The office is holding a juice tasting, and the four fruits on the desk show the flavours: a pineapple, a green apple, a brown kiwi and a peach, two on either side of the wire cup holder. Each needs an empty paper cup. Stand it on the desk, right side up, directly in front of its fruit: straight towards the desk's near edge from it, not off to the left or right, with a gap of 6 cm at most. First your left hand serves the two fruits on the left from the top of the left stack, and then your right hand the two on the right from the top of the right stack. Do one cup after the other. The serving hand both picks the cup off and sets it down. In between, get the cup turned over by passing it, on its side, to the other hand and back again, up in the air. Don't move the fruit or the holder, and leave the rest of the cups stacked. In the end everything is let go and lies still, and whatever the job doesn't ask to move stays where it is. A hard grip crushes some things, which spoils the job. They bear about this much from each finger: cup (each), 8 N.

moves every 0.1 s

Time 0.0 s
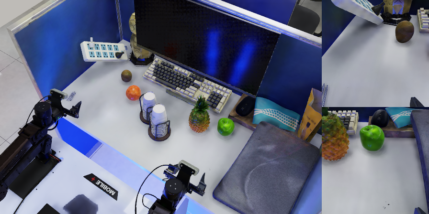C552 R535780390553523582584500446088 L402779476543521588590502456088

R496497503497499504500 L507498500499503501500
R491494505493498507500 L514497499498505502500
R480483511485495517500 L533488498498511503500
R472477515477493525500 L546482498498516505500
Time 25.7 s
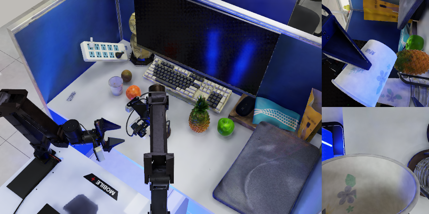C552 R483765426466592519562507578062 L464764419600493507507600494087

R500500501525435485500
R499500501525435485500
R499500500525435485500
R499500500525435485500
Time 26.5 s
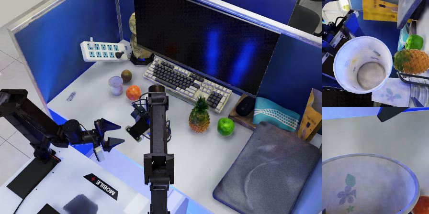C552 R483765426466592520429461558062 L464765419600493507507600494087

R499500499505486497500
R500500499502494499500
hold
hold
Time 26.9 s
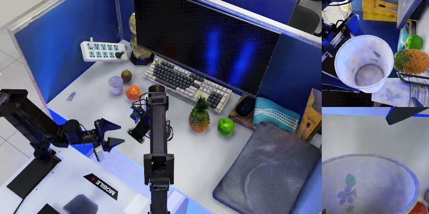C552 R483765426466592520422461548062 L464765419600494507507600494087

hold
L504499498
L508498497
L518495496
L525494496
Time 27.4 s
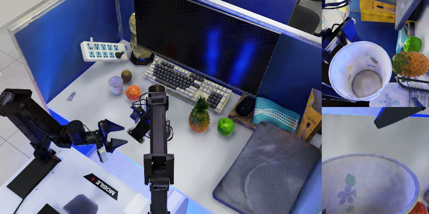C552 R483765426466592520422461548062 L469765418600495507505600494087

L529493498
L531493501
L525493502
L518494501
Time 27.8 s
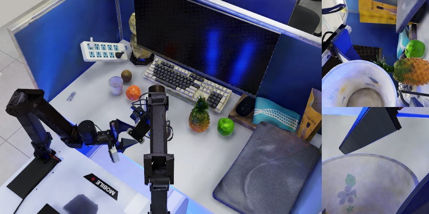C552 R483765426466592519422461548062 L479764418600495507505600494087

L510495499500501498482
L504497499500501499482
L501497499500501499489
hold
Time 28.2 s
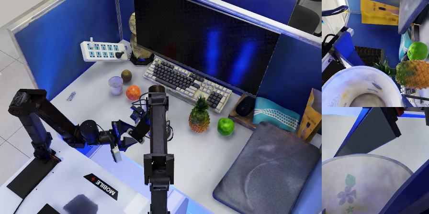C552 R483765426466592519421461548062 L481763417600494507507600494072

R499499500500500501521
R499499500500500501521
R503492498500500500512
R507485497 L500498500
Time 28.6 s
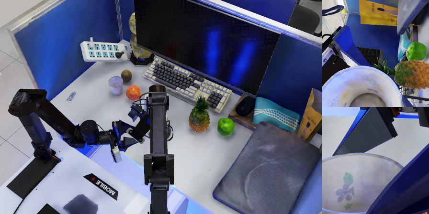C552 R484763426465592519422460548082 L481764417600495506506600494071

R510474493 L500498500
R512468490 L500498500
R510475490499501501500 L496498504496497499500
R507485492498502501500 L491498507491495500500
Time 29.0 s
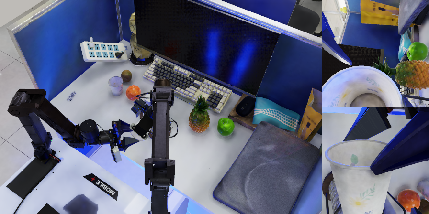C552 R487752423465591521423459549082 L480763418600494508507599492071

R503494497499512507500 L481501520479488501500
R500498500500521512500 L474504530470484501500
R499499504501537521500 L471513547460478502500
R498498507502548527500 L471520559455475503500
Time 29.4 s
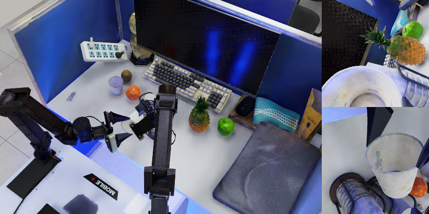C552 R488752422459587529442451565082 L472763427597499525511593464071

R499496510503555531491 L473530570452474503500
R500495513503558533491 L476537573451474503500
R503496518503559534495 L478540572450475503500
R507498521503560534500 L479539569450476501500
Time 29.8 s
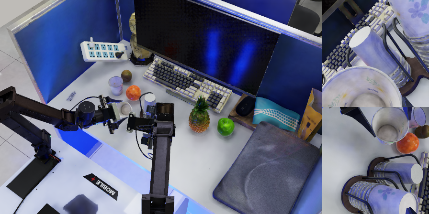C552 R487753423463568563526442578074 L461775460580529553533553422071

R512499524504561534500 L480539564453477501500
R514499525504561534500 L482538559455479501500
R516499525505562534500 L486532542466484501500
R518500523505562534500 L490528528475489501500
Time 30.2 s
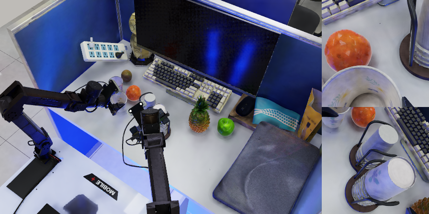C552 R490755429489560580582460541074 L455785481565554553554516417071

R518501522505558532500 L496523511486495500500
R518502520505554530500 L499518503493498500500
R514499517505541522500 L500513500
R512500512504529515500 L501510500
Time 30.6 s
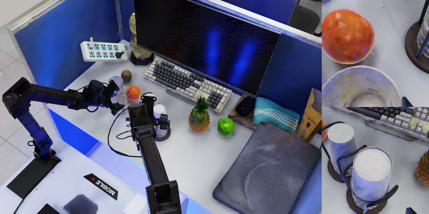C552 R494757436521560578598491481074 L453793483563561549558506418071

R509500507503516508500 L500506500
R506498505503508503500 L499506499
R504497504503504500500 L498506498499500501517
R504496504502503499500 L498506498499500501517
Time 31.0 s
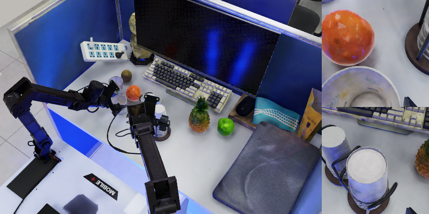C552 R495758437525561575595498470074 L454793484563560549558506418077

R504496504502503499500 L499504498499500501511
R504496503502503499500 L500502499
R504497503502503499500 L499502500
R503497502502502500500
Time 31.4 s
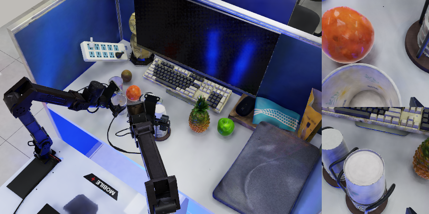C552 R496758438527560575595497468074 L454794483563560549558506418087

R501497502
R501498501
hold
hold
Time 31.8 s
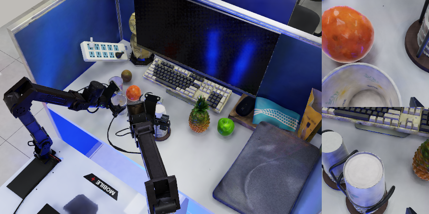C552 R496757438528559576594498467074 L454794483563561549558506418087

hold
L498494498
L497489497
L493475495
L491465493
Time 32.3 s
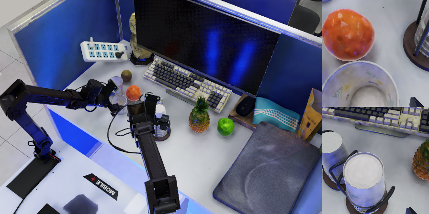C552 R496757438528559576594498467074 L452788482563561548558506418087

L491463490
L491469488
L491469481490499504500
L491465476483497507500
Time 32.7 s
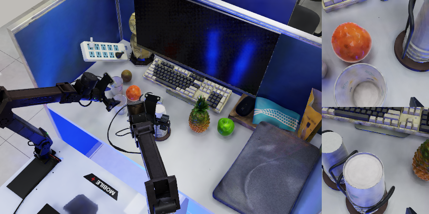C552 R496757438528559576594498467074 L449774477562564545558501418087

L489460466469496513495
L486461459458495518495
L483471455451494521500
L480482453448494523500
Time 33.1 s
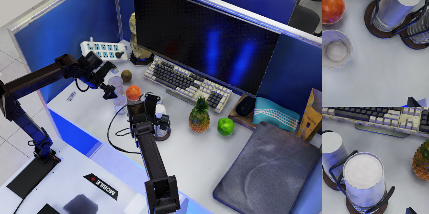C552 R496757438528559576594498467074 L448758464546588510564474428083

L482494459456495520500
L485498466465496515500
L490499479479497509500
L494498489489499505500
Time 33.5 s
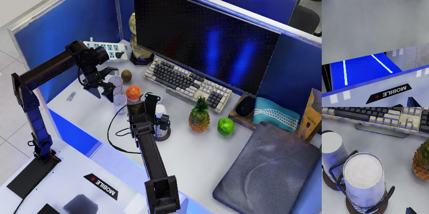C552 R496757438528559576594498467074 L444757455532592477573461444083

L497498494495500502500
L498499496
L498499498
L498499498
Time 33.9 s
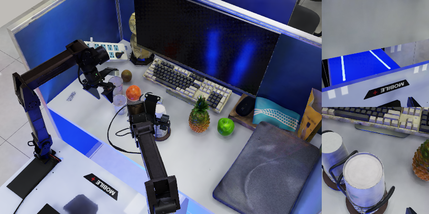C552 R496757438528559576594498467074 L444757454531592474574460445083

L498499498
hold
hold
hold
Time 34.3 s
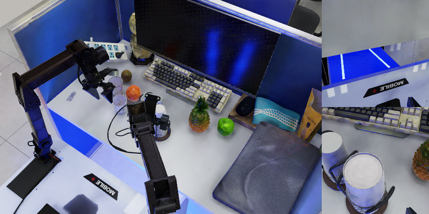C552 R496757438528559576594498467074 L444757453530592474574460446083

hold
R500502504
R501504508
R503511518
R505516525
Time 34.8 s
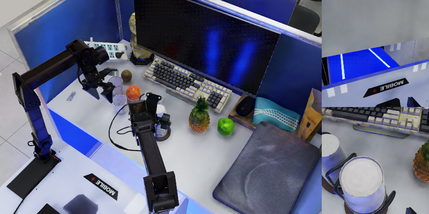C552 R498760442529560575594498466074 L444757453530592473574460446083

R507519530
R508518532
R505514526
R503510520
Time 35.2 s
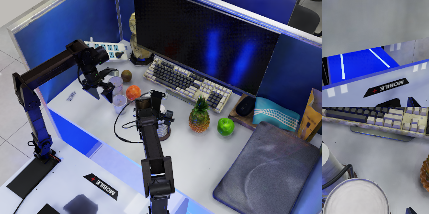C552 R501768451528560575594498466074 L443757453530592473574460446083

R500503511501498500483
R499500506501499500483
R498499503501499500490
R500499502
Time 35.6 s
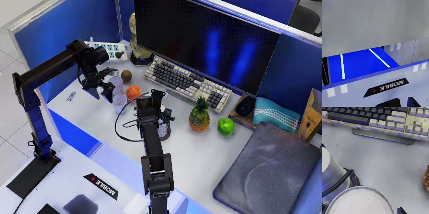C552 R501768453528559576594499466058 L443757453530592473574460446083

R500493502
R500488501
R500472501
R500459500
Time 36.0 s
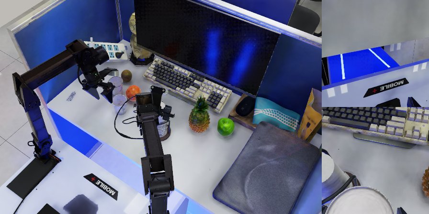C552 R501761454528559576594499467058 L443757453530592473574460446083

R500451499
R500452497
R497469492497499499500
R494482489497499499500
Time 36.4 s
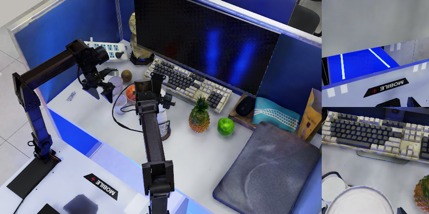C552 R501745454528557577594500466058 L443757453530592473574460446083

R487496479497500499500
R482497472
R477502464500499498500
R475507460500499497500
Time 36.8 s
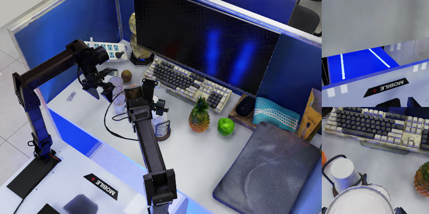C552 R494743445527558577595498468058 L443757453530592473574460446083

R474512459503494488500
R475515460507489479500
R477516471512482467500
R477514481516478459500
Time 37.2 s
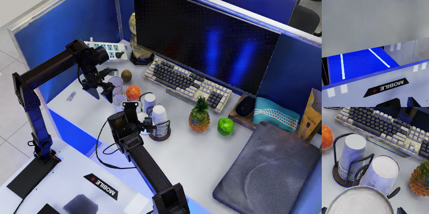C552 R484751429527546585596477482058 L443757453530592473574460446083

R477512497518475455500
R477510507519474453500
R476509514520472452500 L504500499
R472509516520471452500 L507500497
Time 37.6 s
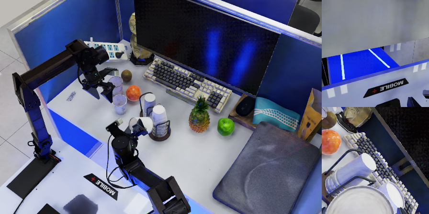C552 R476760430513515598570429502058 L444756454531592474574460446083

R472508515520471453500 L519499491
R472507514520471454500 L531498486
R476505510517476463500 L541498482
R480503506514481471500 L545498482
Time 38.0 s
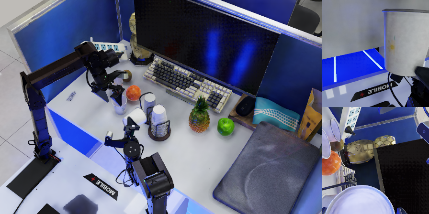C552 R467766436479496598518402500058 L456754447531591473572459444083

R487500502509488483500 L537499486501497501500
R492499500505493491500 L526500490501497501500
R495498500502497496500 L513501496
R497500500 L506502501
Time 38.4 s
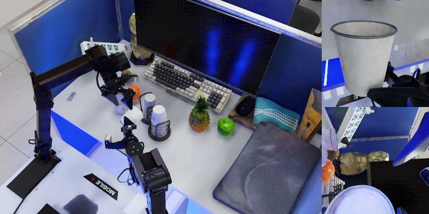C552 R465766436471493596507400495058 L465754443531591473573459445083

R498501500 L502503503
R498501499 L501503503
R498501499 L501503502
R498501499 L501503502
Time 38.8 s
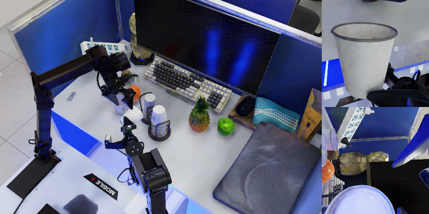C552 R465766437471493595507400495058 L465754443531591474573460446083

L501502502
hold
hold
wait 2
L501503499
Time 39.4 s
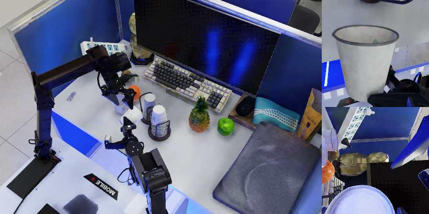C552 R465766436470494595507400495058 L465755444531592474574460446083

L502506498
L506515496
L509520494
L510525492
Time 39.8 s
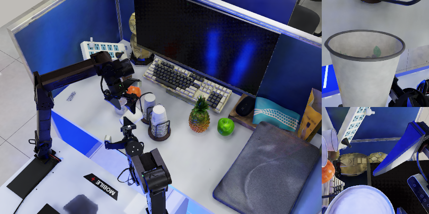C552 R465766436470494595507400495058 L467762442529592474575461446083

L511526492
L509519494
L508513496
L504505498501500499480
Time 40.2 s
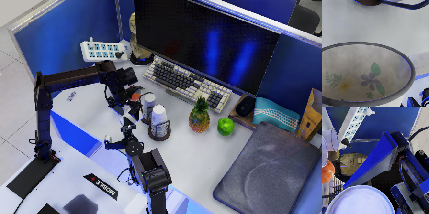C552 R465766436470494595506400495058 L470769440530592474574461446079

L501501499500500499480
L500499499500500499489
hold
R500500500501500500516
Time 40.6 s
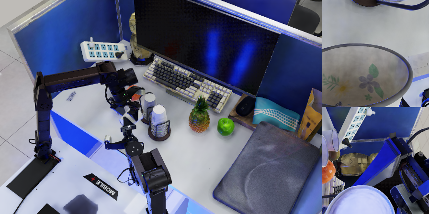C552 R465767436470494595506400496061 L470770440530592474574461446066

R500500500501500500516
R502500493500500500510
R504501486
R508502474500500500514 L500500500503509498500
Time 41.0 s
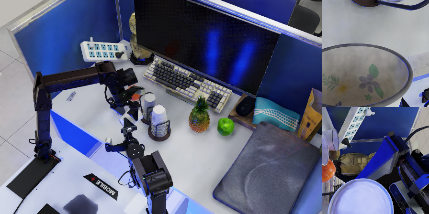C552 R465766434470494595506400495074 L470769440530592475574460446066

R512504466500500500514 L500500500506518495500
R511501468501501501508 L500500499512534491500
R509500474 L500500500516547488500
R506500485 L500500500520557485500
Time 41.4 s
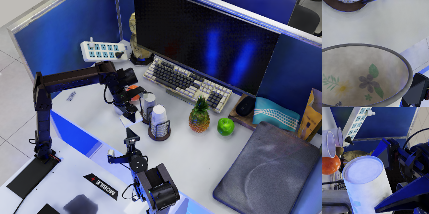C552 R469768421470494595507400495087 L471769440531592475538464415066

R504500493 L499500500522562483500
R502499498 L499501499523564483500
L500501499523565483500
L501500500523565482500
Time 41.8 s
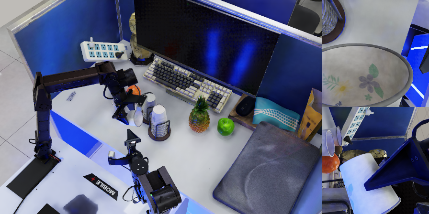C552 R470767420470493595507400495087 L471769440530592475460488409066

R502501501 L501500500523566482500
R501501501 L500500500523566482500
R501501500 L500499500523565482500
L500499499523565482500
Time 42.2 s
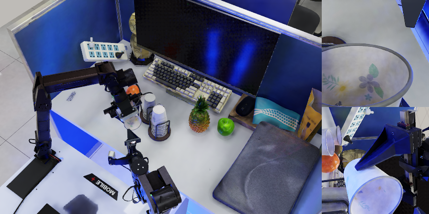C552 R470767420470493595507400495087 L471769440530592475412517457066

L500500499523565482500
L500500499521560484500
L500500499518554486500
L500500499513539490500
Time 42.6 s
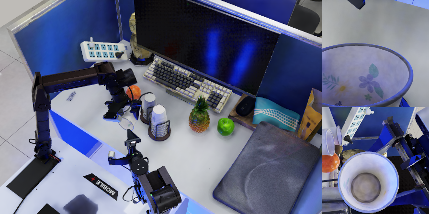C552 R470767420470493595507400495087 L471769440531592475416538538066

L500500499509527493500
L500500499504514497500
L500500500501506499500
hold
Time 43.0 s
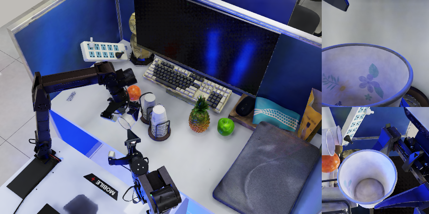C552 R470767420470493595507400495087 L471769440531592475425540553066

L499501499
L499501498
L499501498
hold
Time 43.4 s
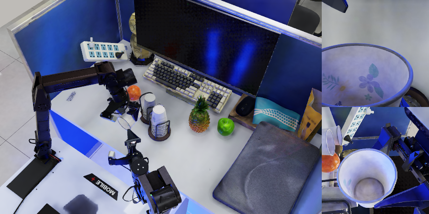C552 R470767420470493595507400495087 L471769440531592475426539554066

hold
hold
hold
hold
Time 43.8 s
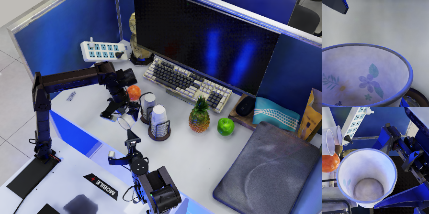C552 R470767420470493595507400495087 L471769439530592474426540554066

R497500503
R495499506
R492496515
R489495521
